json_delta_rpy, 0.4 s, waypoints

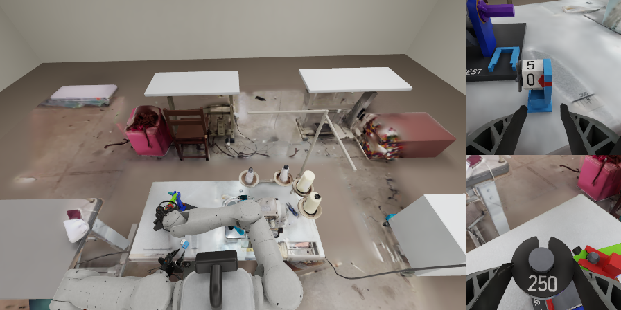R 394 330 224, 49 56 -67, 76 -65 1, 54. L 256 248 35, 79 -34 -51, -39 -92 0, 38. Camera -71 -56 1216, 66 -2 -75, -5 -100 -2

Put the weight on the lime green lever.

{"right": {"position": {"x": -2.0, "y": 0.1, "z": -8.0}, "rotation": {"roll": -0.3, "pitch": 0.4, "yaw": -0.2}, "grip": 0.50}, "left": {"position": {"x": -0.4, "y": 0.1, "z": 0.6}, "rotation": {"roll": -0.1, "pitch": -0.3, "yaw": -0.1}}}
